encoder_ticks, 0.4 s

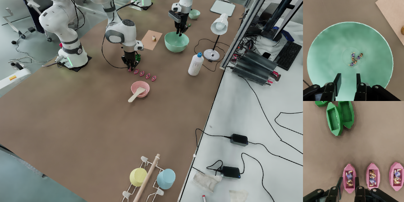R joints 7 11 10 -156 -11 167 -64, 374 -400 21, 0 0 -100, 100 2 0, 25. L joints -30 51 -20 -65 17 113 71, 571 16 144, 0 0 -100, -87 50 0, 31. Camera 861 -1142 883, -21 53 -82, 89 45 6
2124,2176,2163,275,1928,3946,1321,25,1702,2632,1825,1312,2242,3333,2852,31

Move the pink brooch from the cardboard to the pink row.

2124,2176,2162,274,1928,3946,1321,36,1703,2633,1824,1312,2240,3337,2850,31
